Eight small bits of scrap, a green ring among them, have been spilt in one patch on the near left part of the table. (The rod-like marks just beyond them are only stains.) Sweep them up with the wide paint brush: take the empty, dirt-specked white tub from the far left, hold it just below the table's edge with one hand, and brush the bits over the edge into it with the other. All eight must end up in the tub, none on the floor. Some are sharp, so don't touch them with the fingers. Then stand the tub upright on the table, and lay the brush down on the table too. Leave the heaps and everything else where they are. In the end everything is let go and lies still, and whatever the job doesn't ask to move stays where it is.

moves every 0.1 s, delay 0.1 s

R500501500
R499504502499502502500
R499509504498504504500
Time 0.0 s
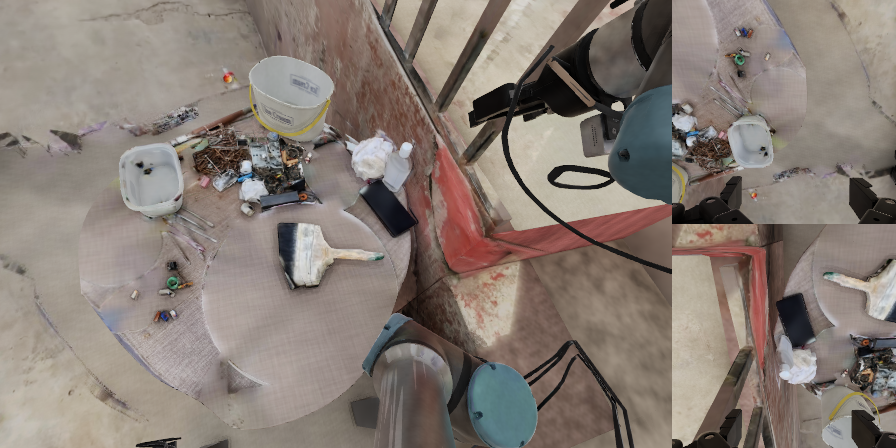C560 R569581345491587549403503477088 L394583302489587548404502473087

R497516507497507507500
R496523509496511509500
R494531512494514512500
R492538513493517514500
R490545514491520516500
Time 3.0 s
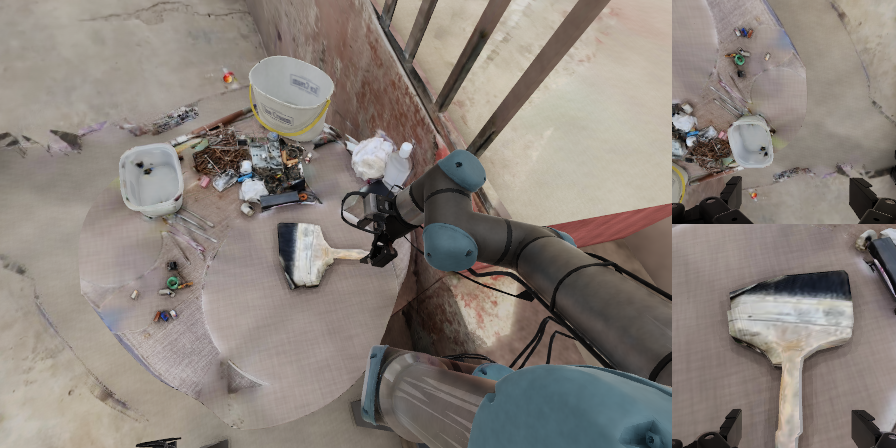C560 R533672334463593501497498600088 L394583302489587548404502473087

R498503498
R499501499
hold
hold
hold
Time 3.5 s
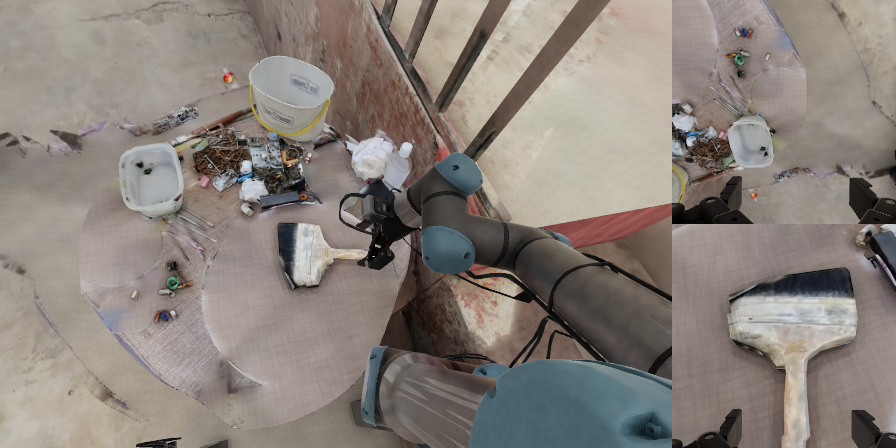C560 R532673333463593500500500600088 L394583302489587548404502473087

L500501503
L501504512498500499500
L503508526496500498500
L504515544493500497500
L504524561491500496500
L504535578488500495500
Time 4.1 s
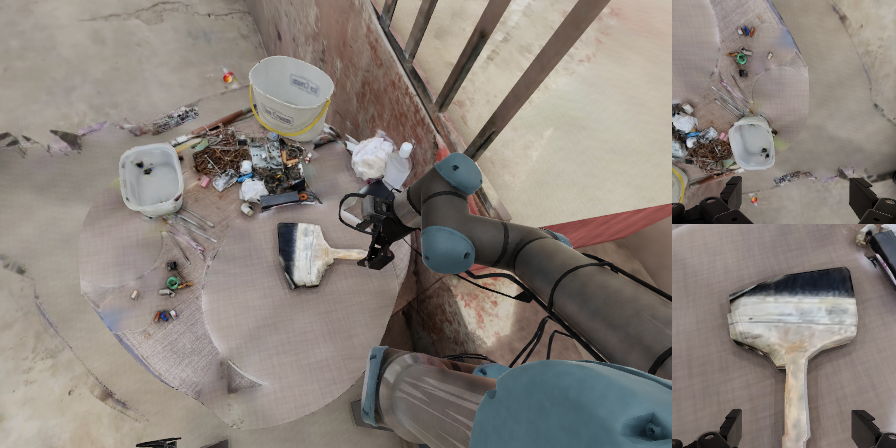C560 R532673333463593500500500600088 L394585307490589545404503473087

L503549592486499493500
L502564602485499492500
L499580608484499491500
L498566584487499493500
L496578584487499493500
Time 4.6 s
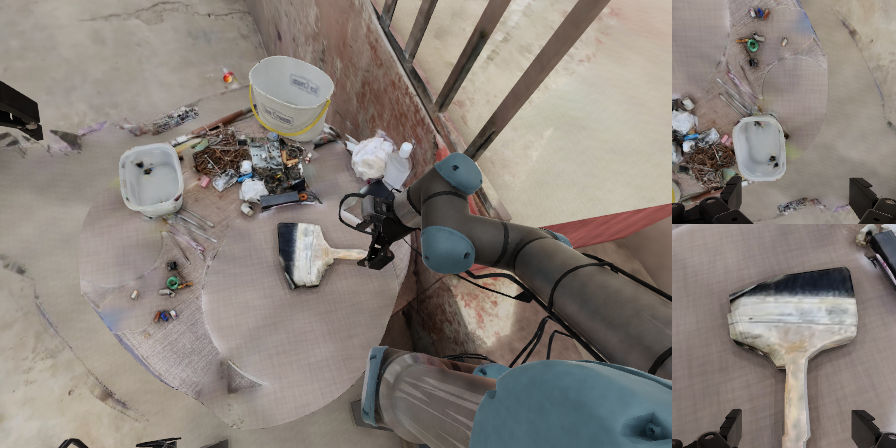C560 R532673333463593500500500600088 L395600334496595532404505472087

L494590583487498492500
L492606585486498491500
L493588566489498493500
L491596562488498492500
L490600556489498492500
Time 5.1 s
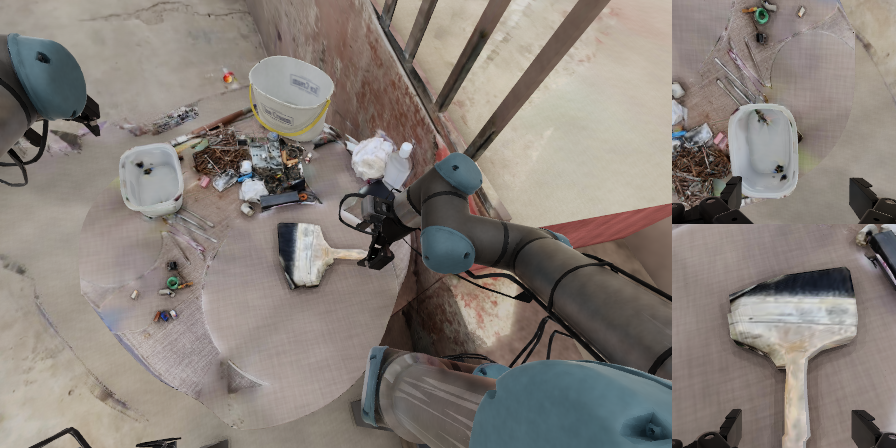C560 R532673333463593500500500600088 L393627359503598519405509469087

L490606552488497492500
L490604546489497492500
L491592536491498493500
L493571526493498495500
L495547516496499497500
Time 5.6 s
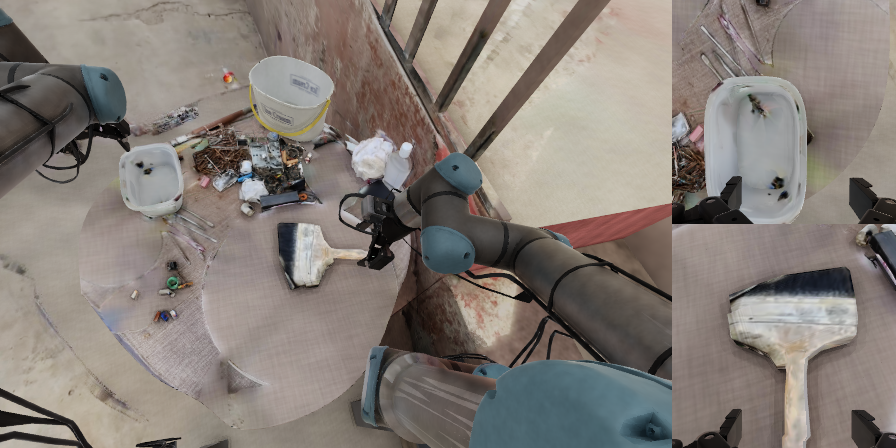C560 R532673333463593500500500600088 L391656373511599508407513466087

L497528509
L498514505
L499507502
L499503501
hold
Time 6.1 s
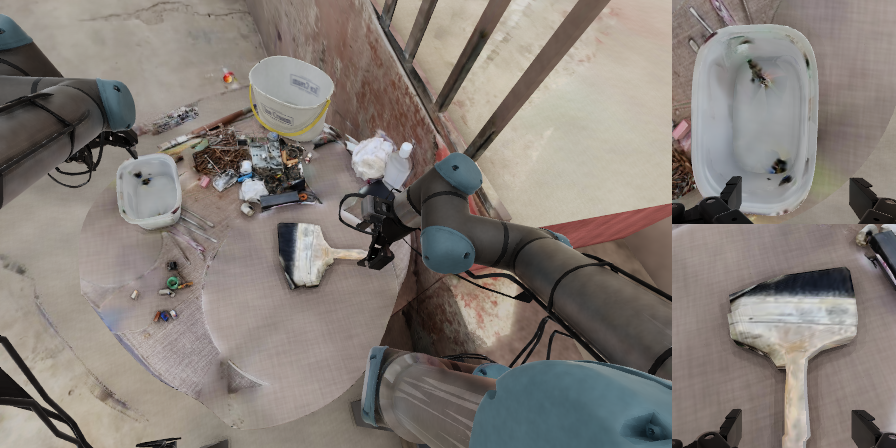C560 R532673333463593500500500600088 L390665376513599505407514465087

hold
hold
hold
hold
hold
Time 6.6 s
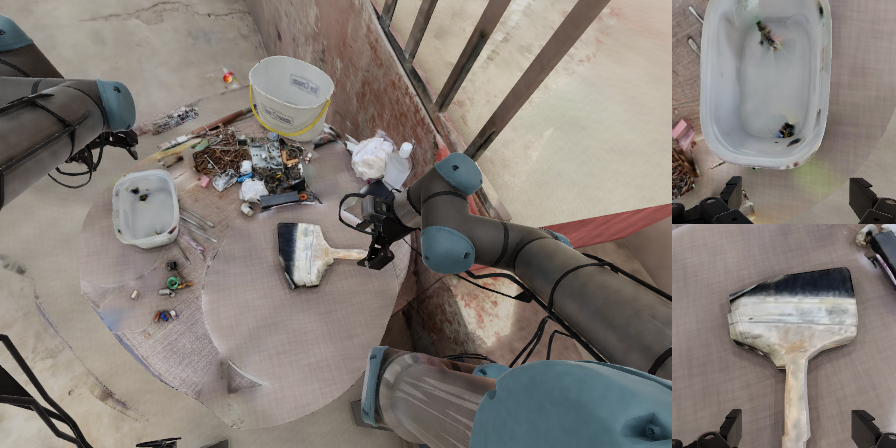C560 R532673333463593500500500600088 L390665377513599505407514465087

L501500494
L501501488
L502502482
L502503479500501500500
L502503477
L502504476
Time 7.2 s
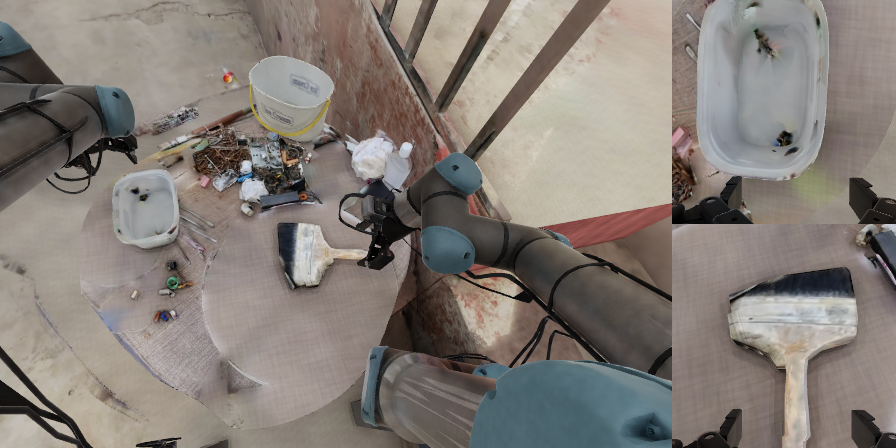C560 R532673333463593500500500600088 L390666373513599505407514465087

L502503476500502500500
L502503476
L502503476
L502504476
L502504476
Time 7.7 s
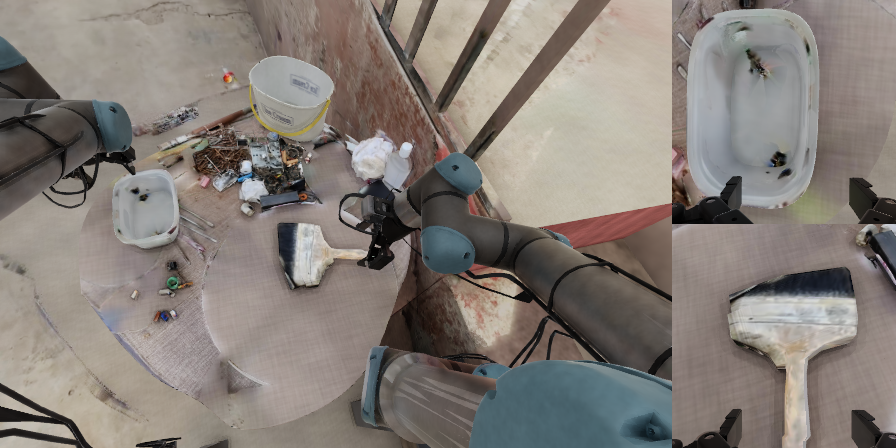C560 R532673333463593500500500600088 L391667366513599505407514466087

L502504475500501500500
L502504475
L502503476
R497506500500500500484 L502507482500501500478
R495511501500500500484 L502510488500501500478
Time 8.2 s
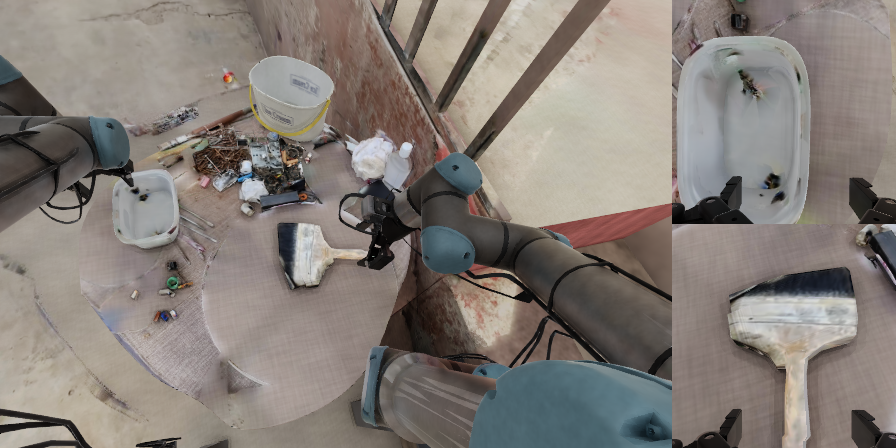C560 R532673333463593500500500600088 L391668359513599504407514467087

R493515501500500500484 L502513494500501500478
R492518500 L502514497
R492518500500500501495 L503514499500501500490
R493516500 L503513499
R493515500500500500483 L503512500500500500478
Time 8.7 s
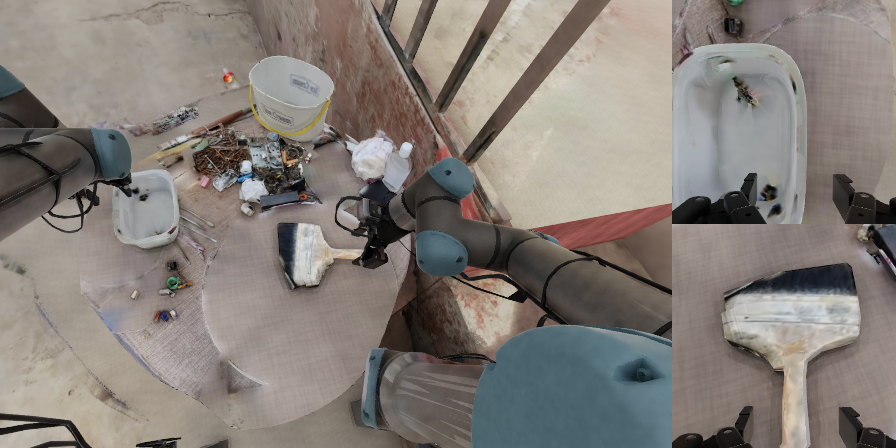C560 R531677334463593500500500600072 L392671357513599505406514468065

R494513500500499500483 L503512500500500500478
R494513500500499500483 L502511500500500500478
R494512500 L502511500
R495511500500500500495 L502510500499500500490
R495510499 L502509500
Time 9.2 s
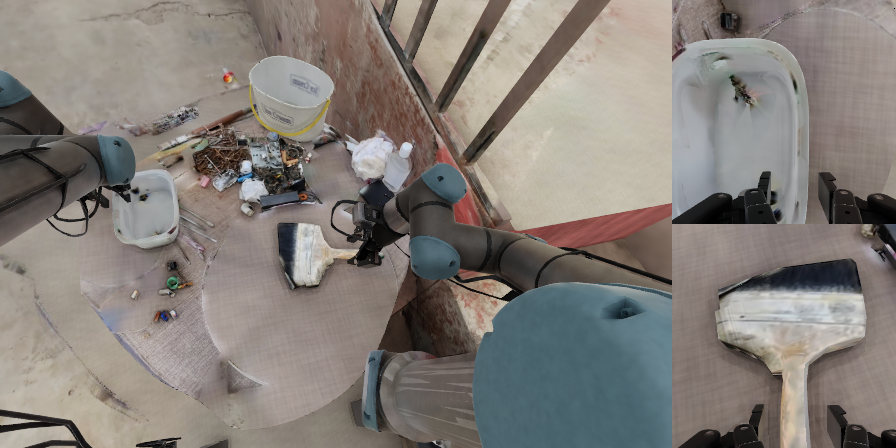C560 R529680334463593500500500600055 L392674357513599505406514468043

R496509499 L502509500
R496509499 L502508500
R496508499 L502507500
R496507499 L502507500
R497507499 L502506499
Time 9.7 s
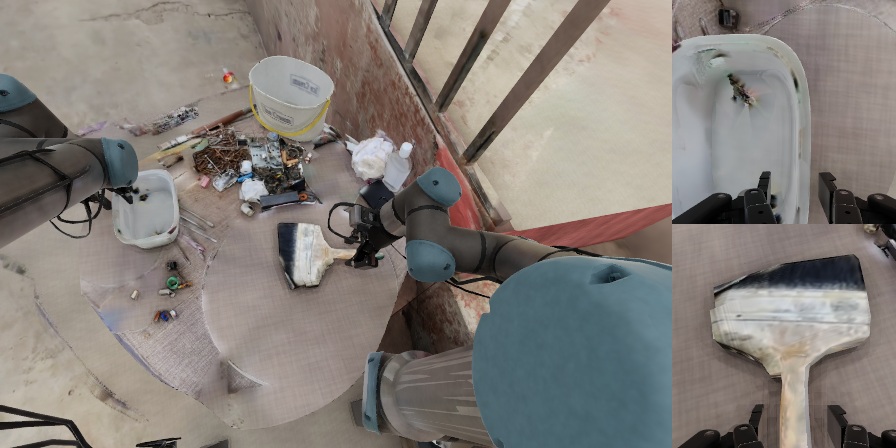C560 R528683334463593500500500600055 L392676357513599504406514468043

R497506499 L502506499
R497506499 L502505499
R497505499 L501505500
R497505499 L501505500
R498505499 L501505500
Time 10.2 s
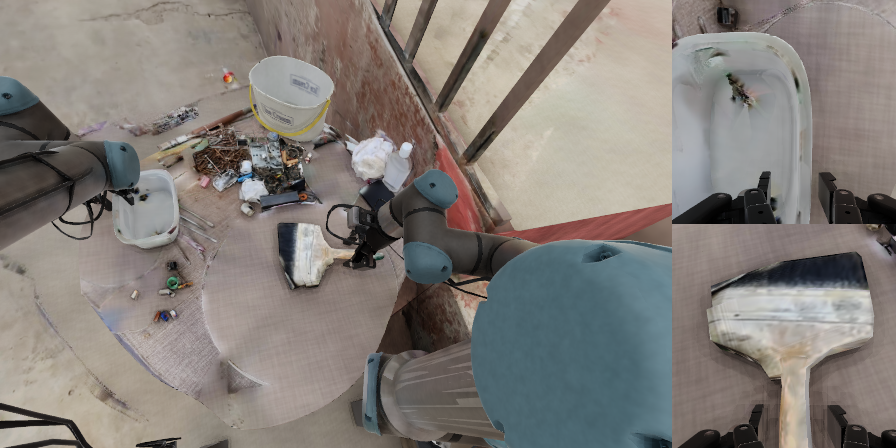C560 R527685334463593500500500600055 L392678357513599504406514468043

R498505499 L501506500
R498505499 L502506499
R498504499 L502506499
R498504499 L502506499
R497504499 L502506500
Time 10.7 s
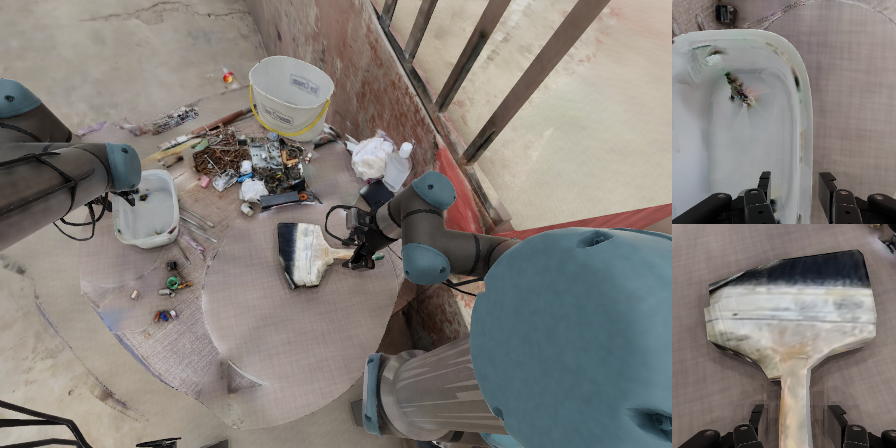C560 R527686334463593500500500600055 L393679357513599504406514468043

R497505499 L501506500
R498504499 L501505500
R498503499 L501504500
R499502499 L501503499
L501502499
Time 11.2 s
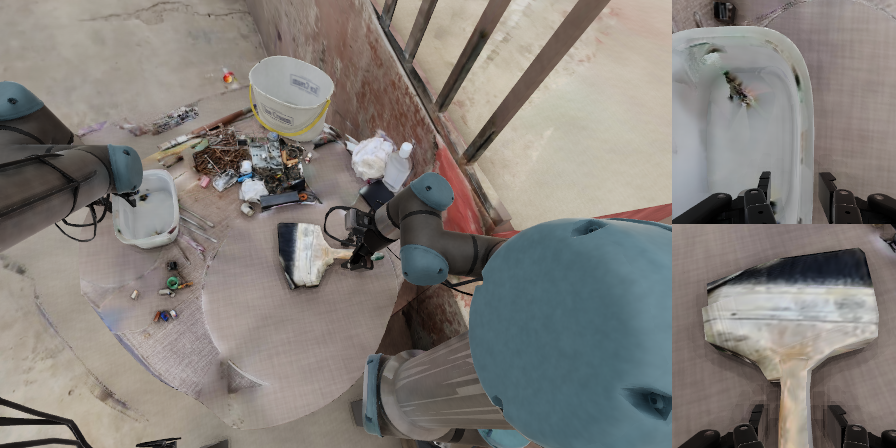C560 R527687334463593500500500600055 L393680357513599504406514468043

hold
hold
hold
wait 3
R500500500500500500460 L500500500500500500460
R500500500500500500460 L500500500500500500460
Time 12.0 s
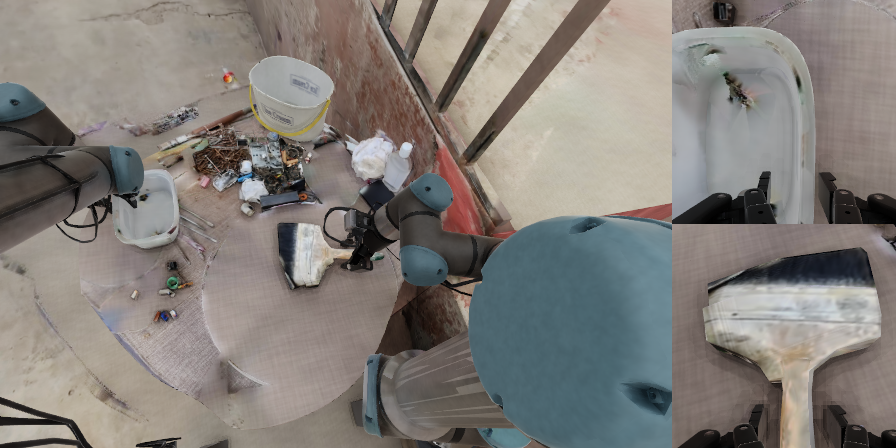C560 R526687334463593500500500600055 L393681357513599504406514468043

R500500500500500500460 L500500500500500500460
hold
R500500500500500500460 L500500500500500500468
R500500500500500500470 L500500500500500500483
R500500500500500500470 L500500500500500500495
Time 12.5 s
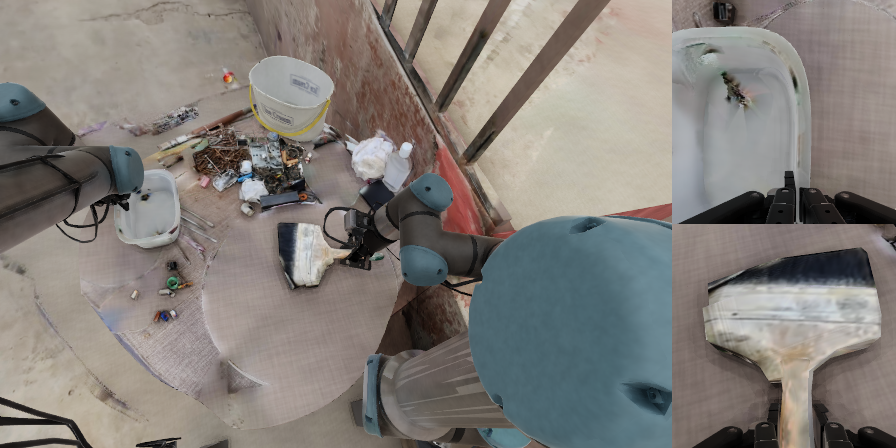C560 R526687334463593500500500600030 L393681357513599504406514468004

R500500500500500500470 L500500500500500500495
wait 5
R492480499500499499490 L498480492500499500496
R483460498500498498490 L496460483500498500496
R465448496500496496490 L493448465501495500496
R449443494501495495490 L489442449501493500496
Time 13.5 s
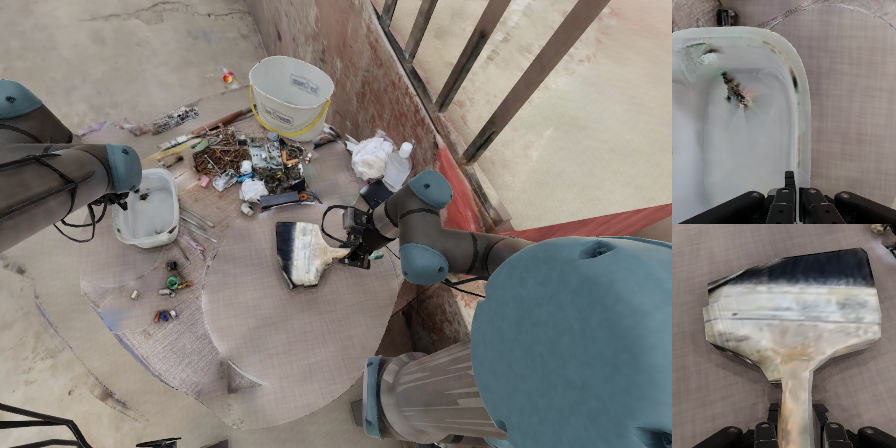C560 R525684333463593500499500600030 L393677355513599504406514467004

R436443492501494494490 L486443436501492500496
R428445490501493493490 L485445428500491500496
R443458492501494494490 L488459443500493500496
R460471494501496496490 L491472460500495500496
R477483496501498498490 L495484476500497500496
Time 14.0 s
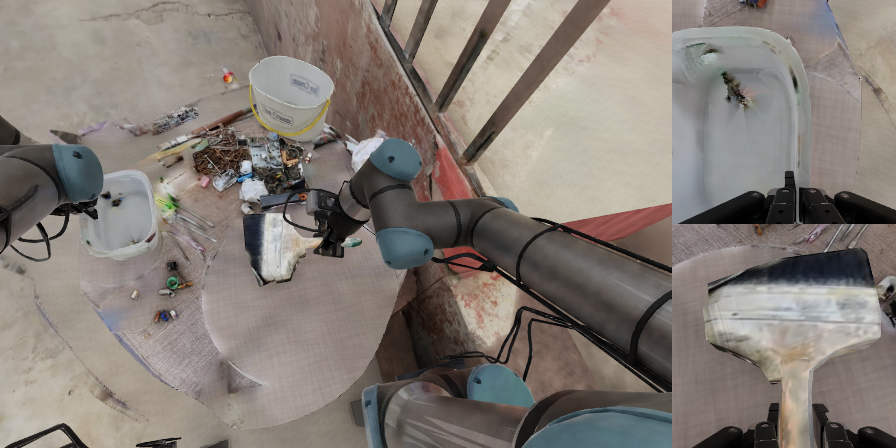C560 R507668331469595498493500600030 L389661338513599505409514461004

R489491498 L497492488
R495495500 L498496494
R498497500 L499498497
R500498501 L499499498
hold
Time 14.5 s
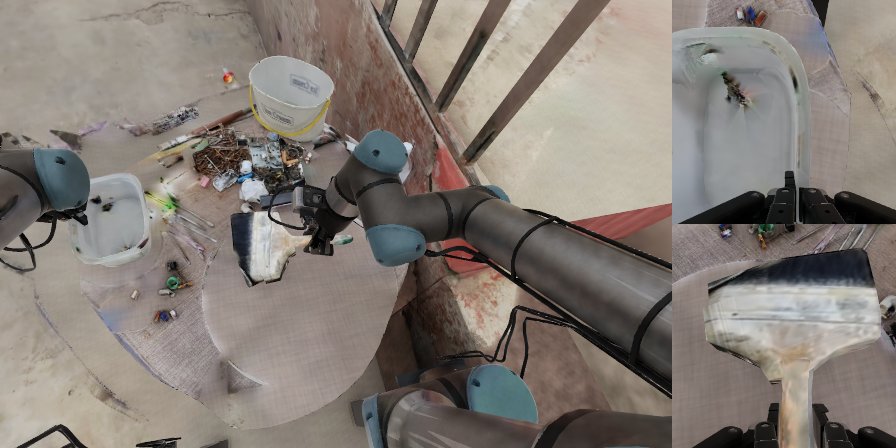C560 R503665330470595498492499600030 L389658334513599506410514459004

hold
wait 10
L495500491500498500496
L482504465500494500496
L466510427500487500496
L454519385500480500496
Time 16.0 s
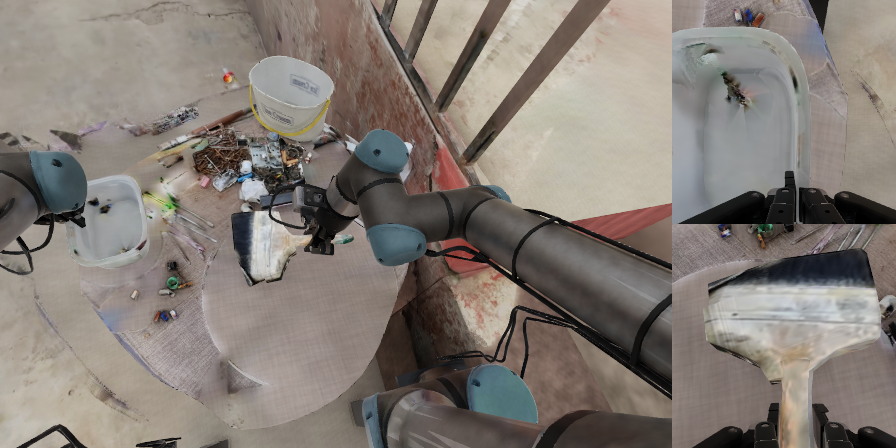C560 R503665331470595498492499600030 L387658331512599506411514457004

L462517399500482500496
L464525374500479500496
L472533360500476500496
L481528385500481500496
L489533378500479500496
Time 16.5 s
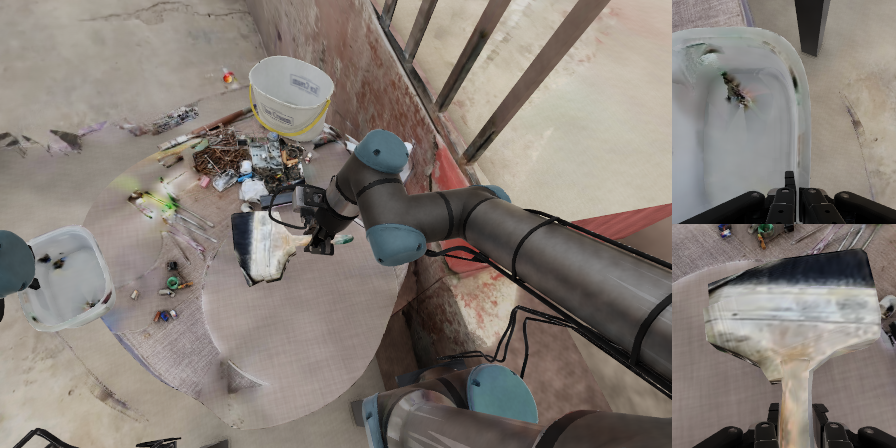C560 R503665331470595498492499600030 L375665297511599508421514440004

L498534387500481500496
L502530405500483500496
L503523432500488500496
L503514458500492500496
L502508477500496500496
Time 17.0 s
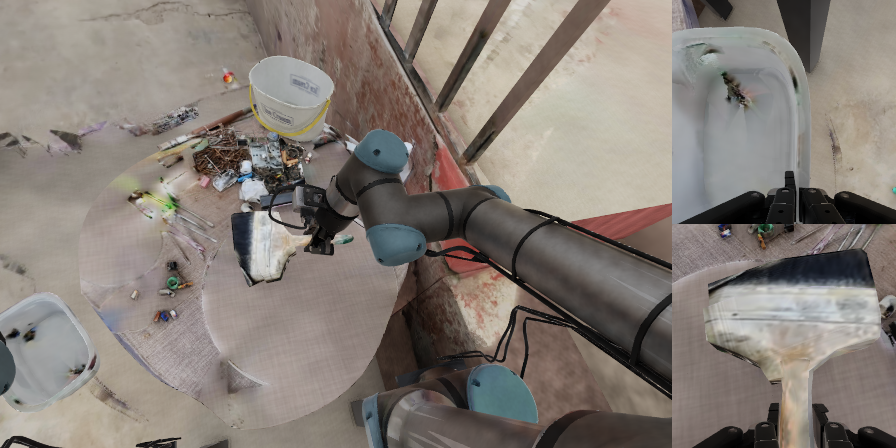C560 R503665331470595498492499600030 L373673267509599510433514427004

L501504488
L501502494
L501501497
hold
hold
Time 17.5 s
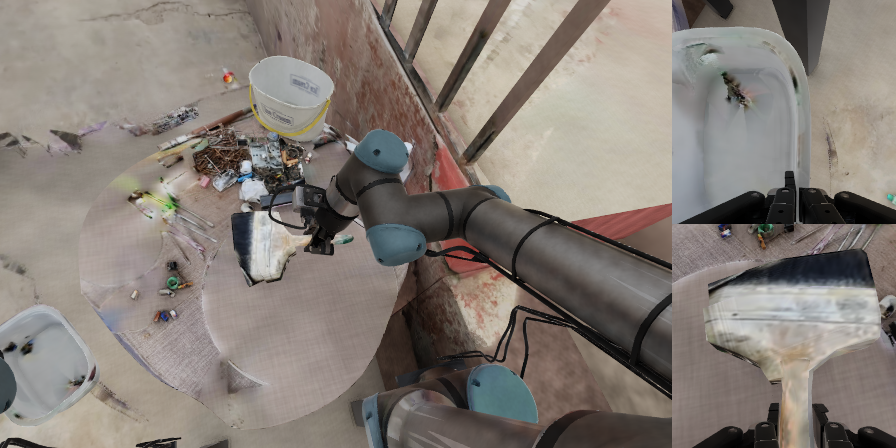C560 R503665331470595498492499600030 L374675262509599510435514425004

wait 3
R496502499500499499490 L500506501
R492504499 L500512501
R488506498500498498490 L500518500
R486507498500498497490 L500522500
R484508498500498497490 L500524500
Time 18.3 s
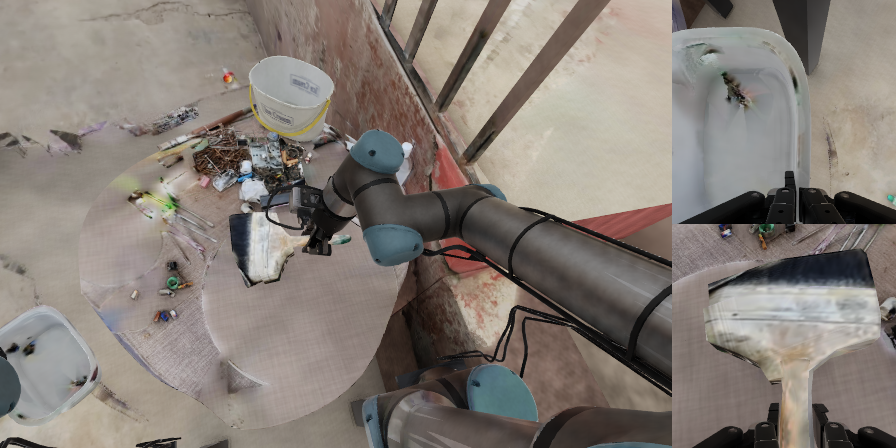C560 R502665330471596498491499600030 L374677262509599510435514425004

R484508498500498497490 L500524500
R483508498500497497490 L500525500
R485508498500497497490 L500523500
R485508498501497497490 L500523500
R485508498501498498490 L500524500
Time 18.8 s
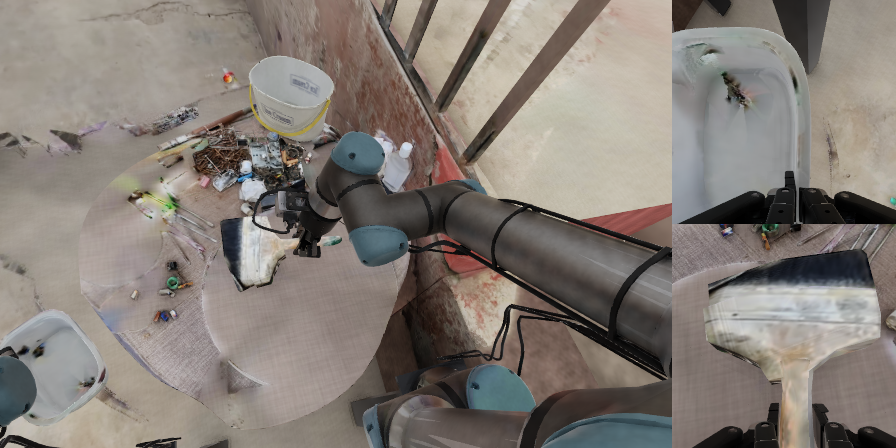C560 R497668330474596497488500599030 L374684262509599510435514425004

R484508498501498498490 L500524499
R484508498500498498490 L500525499
R483508497500498497490 L500525499
R483508497500498497490 L500525499
R483508497500498497490 L500525500
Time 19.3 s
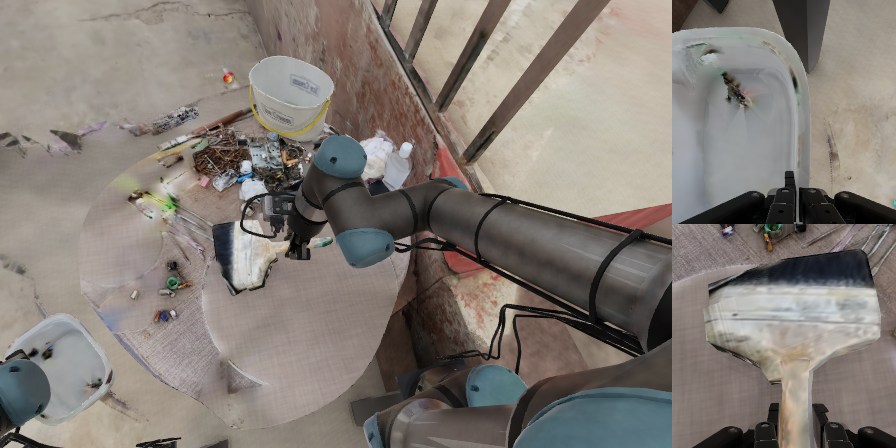C560 R492670329476597497486499599030 L374691262509599510435514425004

R485508498501498497490 L500524500
R485508498501497498490 L500524500
R485508498501497498490 L501524500
R484508498500497498490 L501524499
R484508498500498497490 L501525499
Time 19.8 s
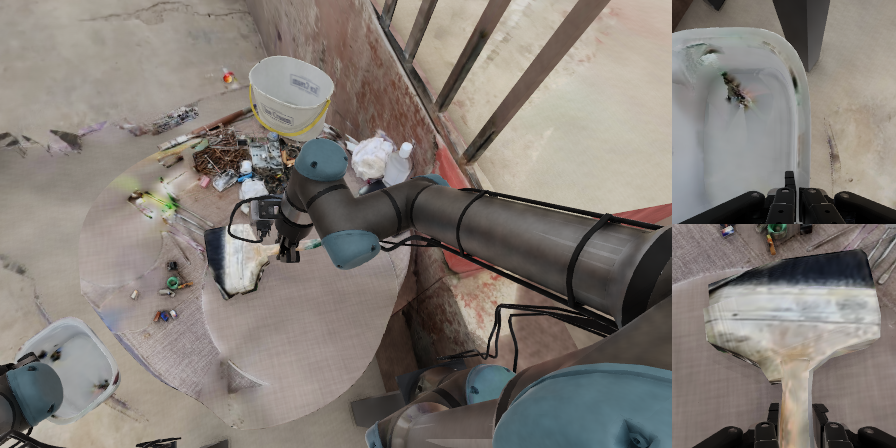C560 R487672328479598497484499599030 L374699262509599510435514425004

R484508498500498497490 L501525499
R484508498500498497490 L500525500
R484508498500498497490 L500525500
R485508498501498498490 L500523500
R488509498 L504517504
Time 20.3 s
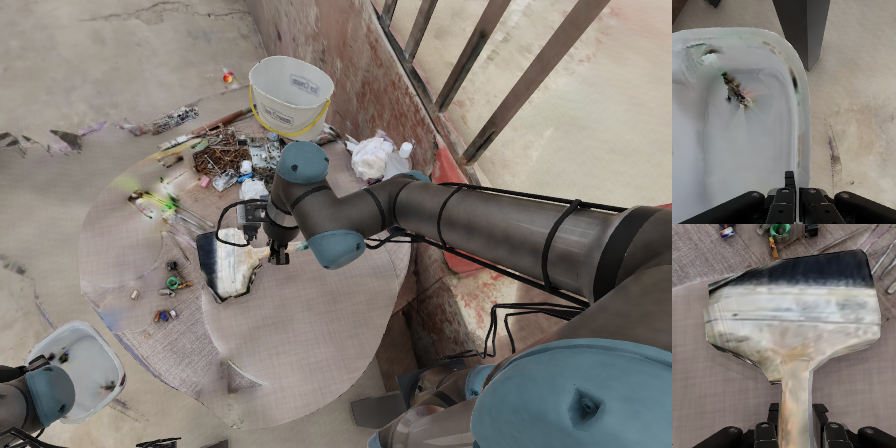C560 R483675328482598497481500598030 L374706262509599510435514425004

R492509499 L507512508
R495509499 L510507511
R497509499 L512504512
R499509499 L512502512
R500508499 L511501512
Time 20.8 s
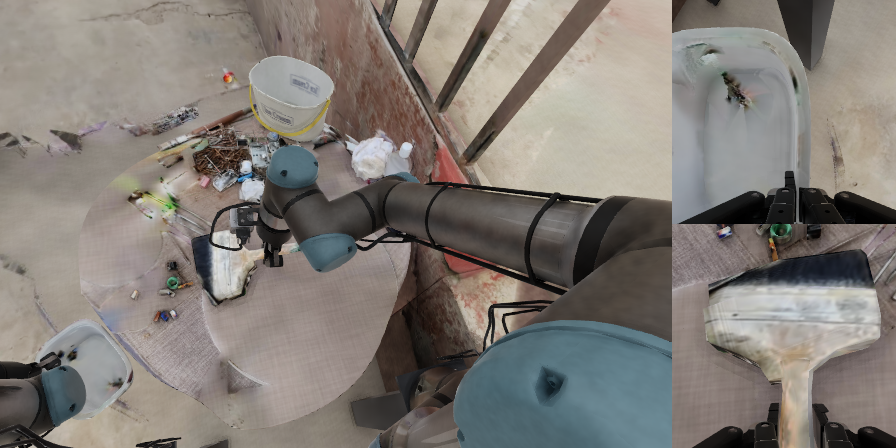C560 R480677328483598497480499598030 L376709265509599510435514425004

R500508499 L510501511
R500507499 L509501510
R500507499 L508501509
R500506499 L508500508
R500506499 L507500508
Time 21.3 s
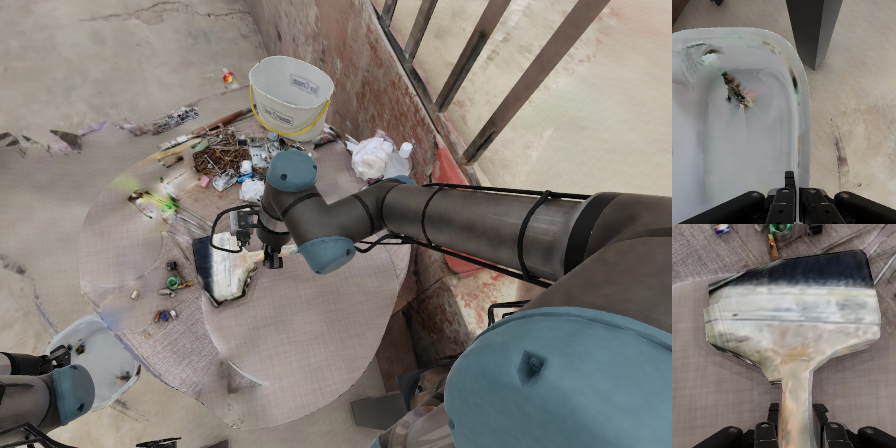C560 R480679328483598498480499598030 L379710268509599510435514425004

R500505499 L506500507
R500505499 L506500506
R500504499 L505500506
R501504499 L505500505
R501504499 L504500505
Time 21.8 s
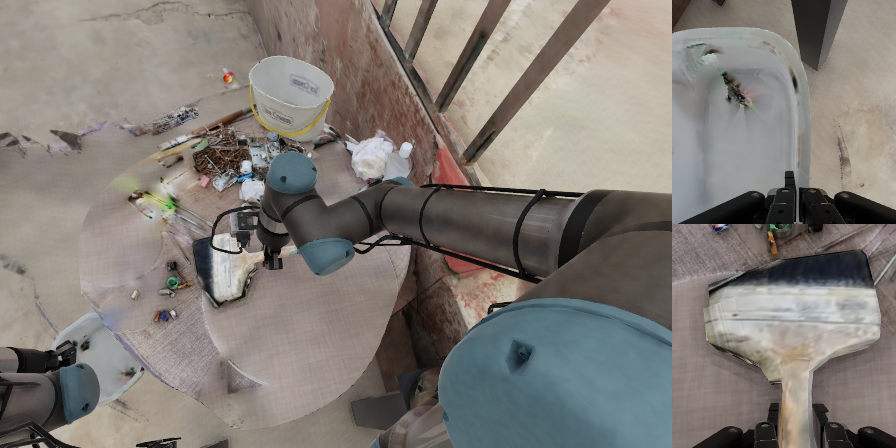C560 R480680328483598498480499598030 L380709270509599510435514425004

R501503499 L504501504
R501503499 L503501503
R500503499 L503501503
R500503499499499499490 L503501503
R499502499 L503500503
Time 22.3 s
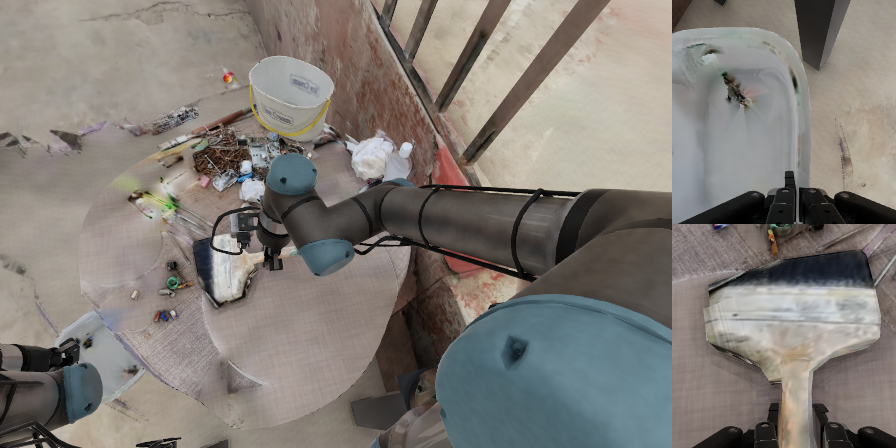C560 R480681328483598498480499598030 L381710271509599510435514425004

R499502499 L503500503
R498501499 L503500503
R498501499 L503500503
R498501500 L503500503
R498501500 L503500503
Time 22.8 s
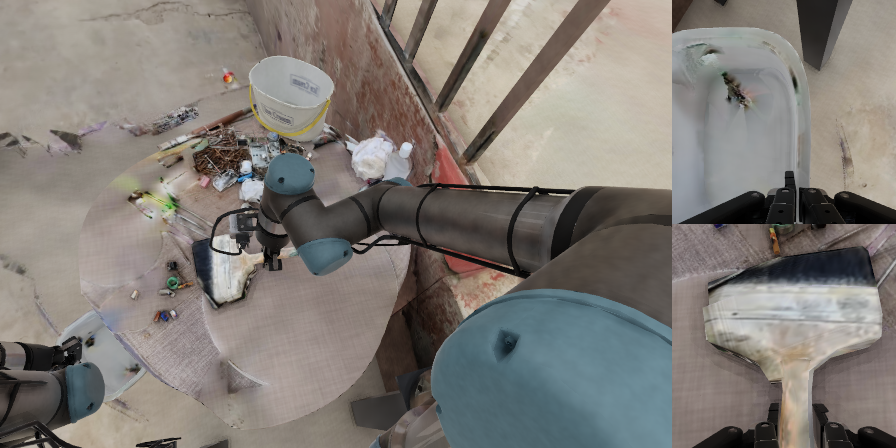C560 R480682327483599497480500598030 L382710272509599510435514425004

R498501500 L503500503
R498501500 L502500503
L502500502
hold
hold
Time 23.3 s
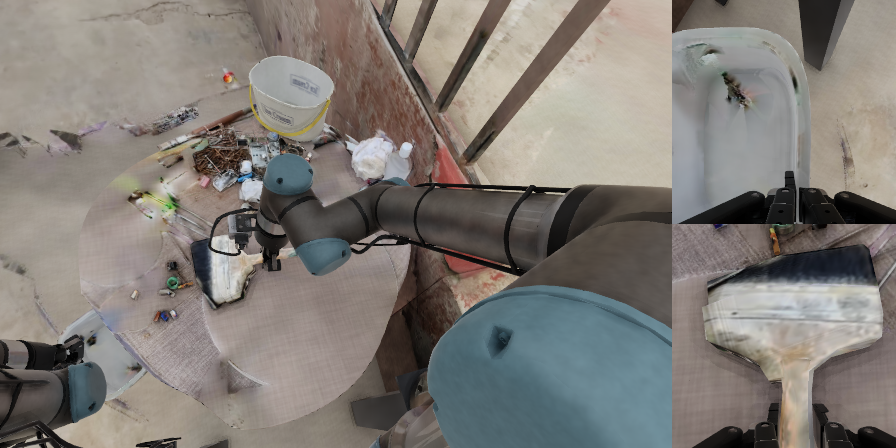C560 R479682327483599496479500598030 L383709273509599510435514425004

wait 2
R494499499500498500490
R488499498501497500490
R483500496501495500490
R480500495500495499490
R478500495500494499490
R477500495500494499490
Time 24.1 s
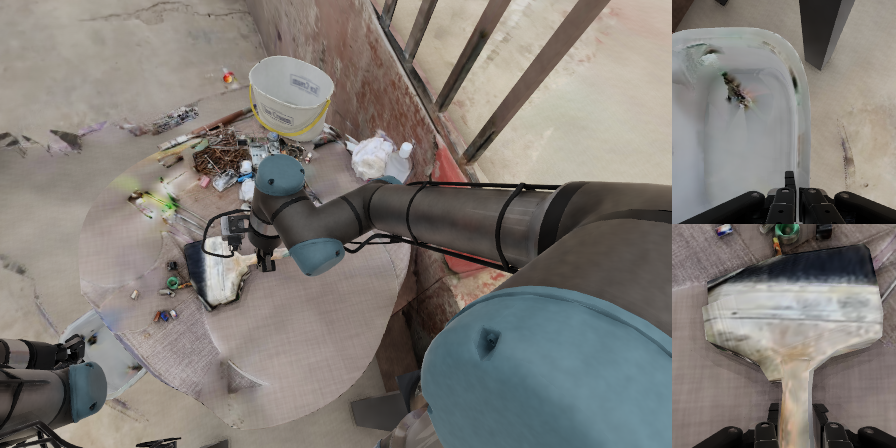C560 R475682327484599497476499597030 L383709273509599510435514425004

R478500495500495499490
R478500495500495499490
R478500494500494499490
R477500494500494499490
R477501493500494499490
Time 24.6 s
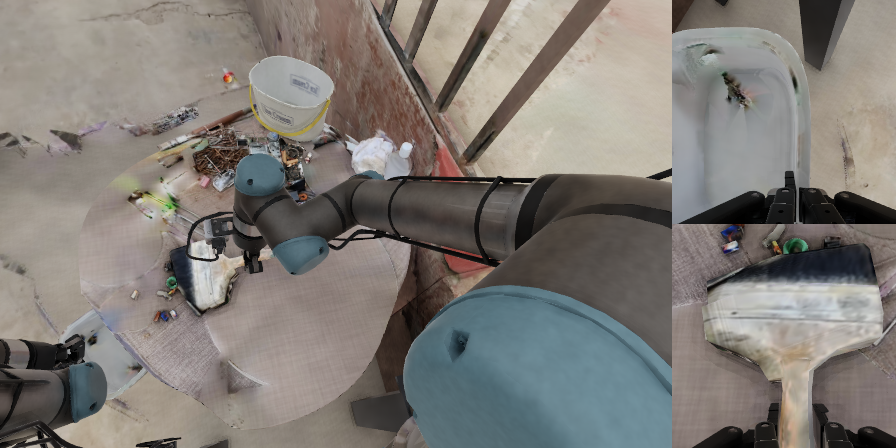C560 R468682325485599496471500596030 L383710273509599510435514425004

R476501493500494499490
R477501493500494499490
R478500493500495499490
R478500493500495499490
R478500492500495499490
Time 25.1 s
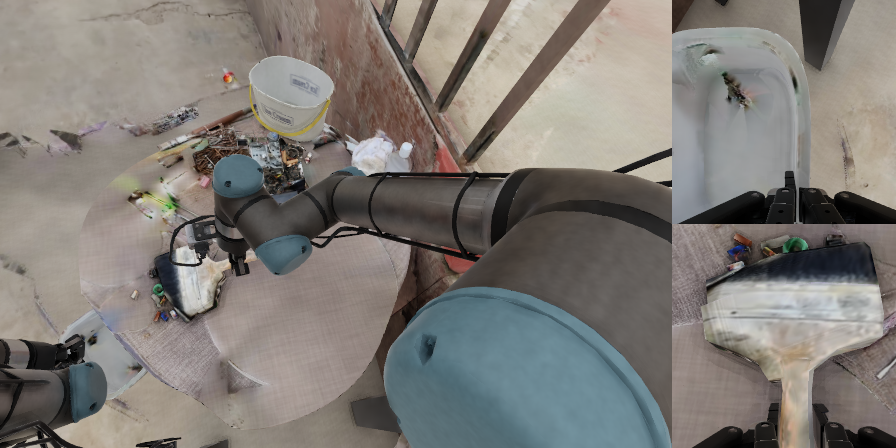C560 R461682323486599495465500594030 L383710273509599510435514425004

R478500492500494499490
R478500491500494499490
R478500491501494499490
R478500492501494499490
R479501492501495499490
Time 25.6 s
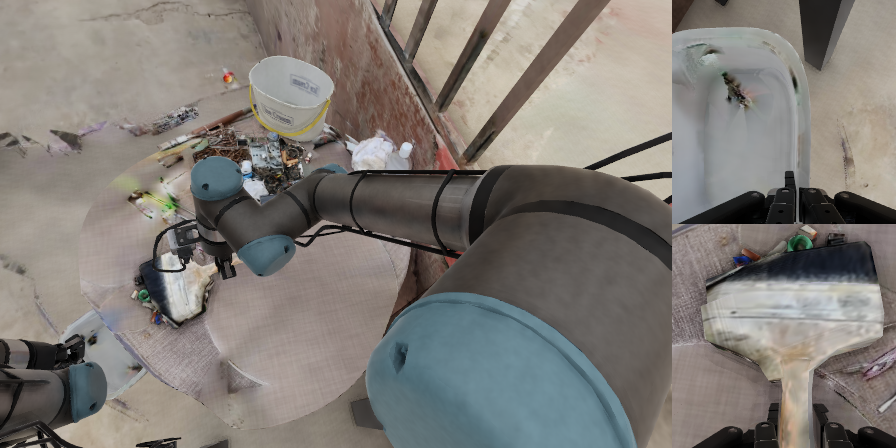C560 R455682321487599495460500592030 L383710273509599510435514425004

R484501494500496500490
R486501494500496500490
R487500494500496500490
R487500494500496500490
R488500493500497499490
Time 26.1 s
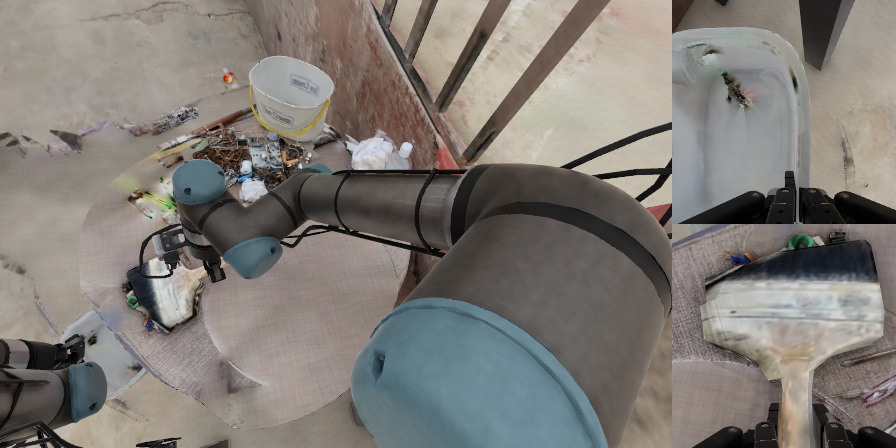C560 R450682319488599495456499590030 L383710273509599510435514425004

R488500494500497499490
R490500494
R491500495500497499490
R492501496
R492501496
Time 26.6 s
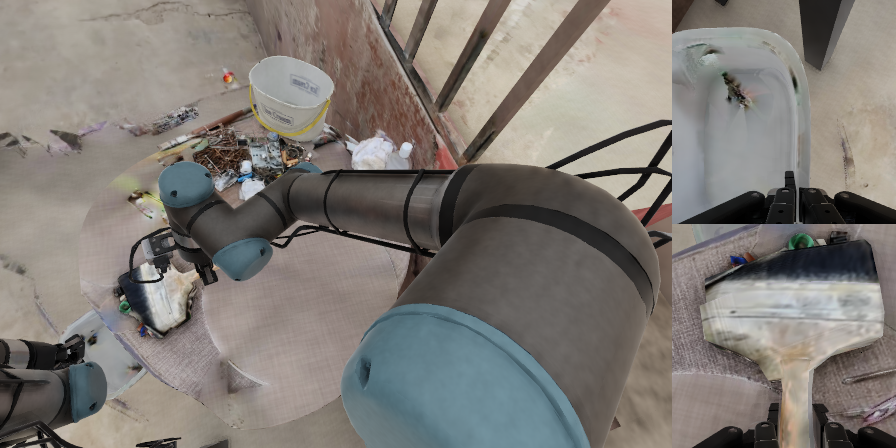C560 R446682317489599495453499588030 L383710273509599510435514425004

R493501496
R494501497500498500490
R495500497
R495500497
R496500497
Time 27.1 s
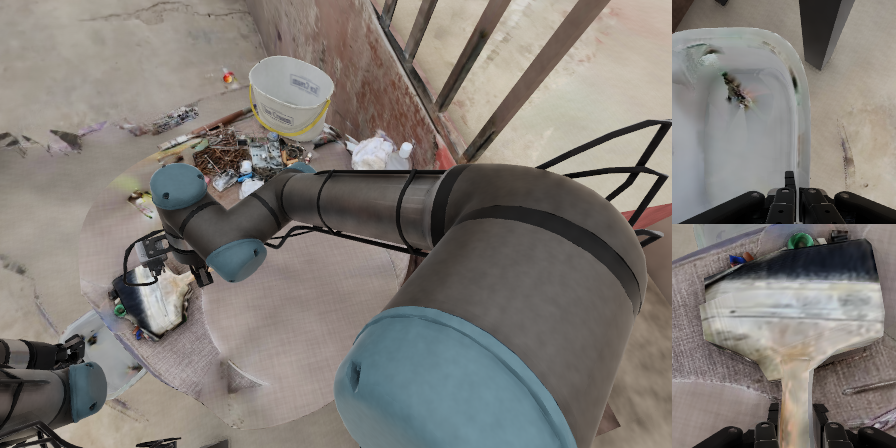C560 R444682316489599495451499587030 L383710273509599510435514425004

R496500497
R496500498500499500490
R496500498
R496500498500498500490
R497500498
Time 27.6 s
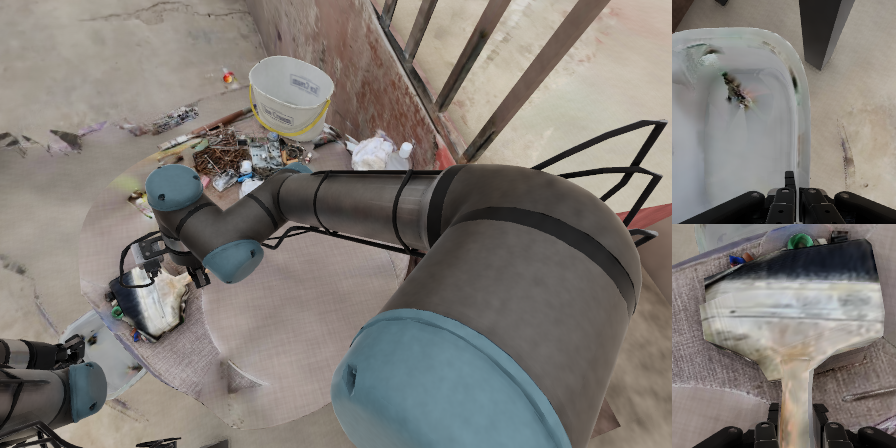C560 R442682316489599495451499587030 L383710273509599510435514425004

R497501498
R497501498
R497501498
R497500498
R497500498
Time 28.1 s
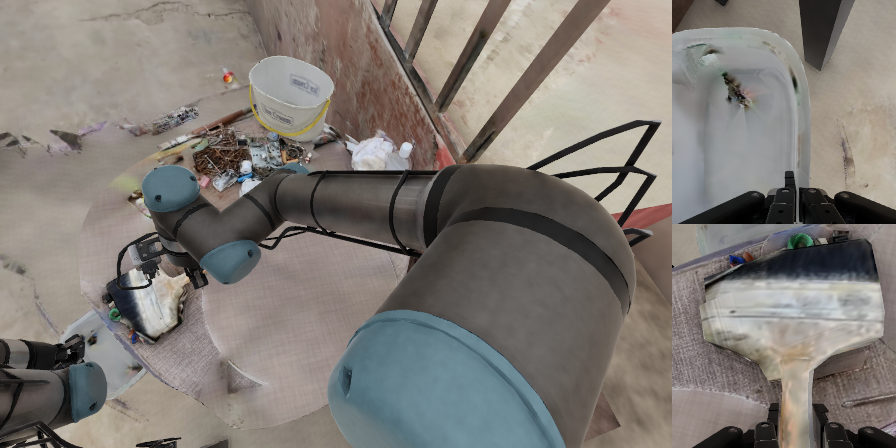C560 R441682315489599494449499586030 L383710273509599510435514425004

R498500499
hold
hold
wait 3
R495500497500498499490
R490500494500496499490
